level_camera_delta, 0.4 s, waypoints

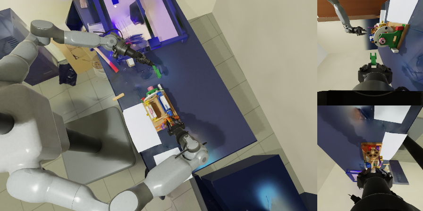R 59 1118 213, -32 70 63, -88 2 -47, 24. L -30 1142 541, 87 10 -48, -5 99 12, 24. Camera 1344, 0 97 25, 100 0 0

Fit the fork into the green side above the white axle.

R500500500500500500499 L500477476543527492476
